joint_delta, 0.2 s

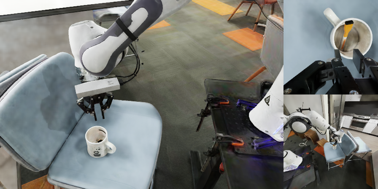R joints -1 46 1 -92 14 131 54, 660 45 175, -11 21 -97, 91 42 -1, 26. Camera 480 529 749, 3 -74 -67, -100 -8 4

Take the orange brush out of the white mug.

R496514504512521507511499
